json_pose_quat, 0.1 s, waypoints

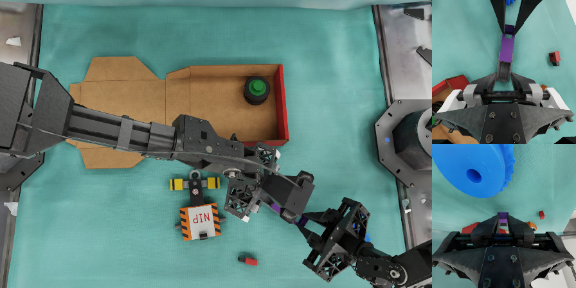R -172 -195 45, 30 40 -87, -79 61 1, 19. L -104 -103 30, -19 -37 -91, -88 48 -1, 37. Camera -140 10 680, 21 -2 -98, -1 -100 2
{"right": {"position": [-0.172, -0.195, 0.045], "rotation": [0.229, -0.427, 0.867, 0.116], "gripper": 0.019}, "left": {"position": [-0.104, -0.103, 0.030], "rotation": [0.181, 0.498, -0.841, 0.111], "gripper": 0.037}}

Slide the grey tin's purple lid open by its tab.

{"right": {"position": [-0.174, -0.201, 0.046], "rotation": [0.226, -0.434, 0.864, 0.118], "gripper": 0.008}, "left": {"position": [-0.101, -0.101, 0.026], "rotation": [0.179, 0.502, -0.840, 0.104], "gripper": 0.024}}
